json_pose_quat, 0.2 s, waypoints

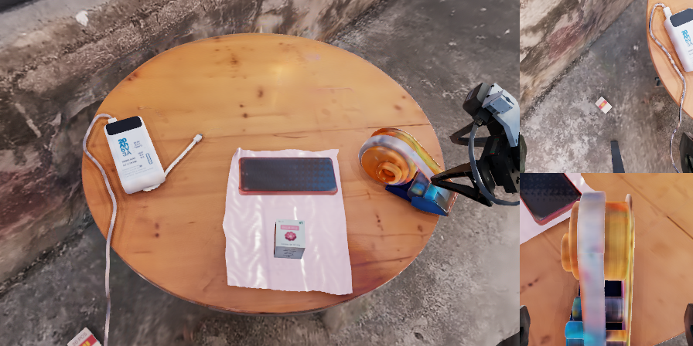R 319 -375 105, 45 55 -70, 78 -62 1, 97. L 272 348 319, 47 -2 -88, -3 -100 0, 98. Camera 6 -31 529, 58 -9 -81, -10 -99 5
{"right": {"position": [0.319, -0.375, 0.105], "rotation": [0.163, -0.831, -0.402, -0.348], "gripper": 0.097}, "left": {"position": [0.272, 0.348, 0.319], "rotation": [0.005, 0.969, -0.016, 0.245], "gripper": 0.098}}

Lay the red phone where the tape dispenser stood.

{"right": {"position": [0.326, -0.317, 0.129], "rotation": [0.180, -0.812, -0.467, -0.299], "gripper": 0.098}}
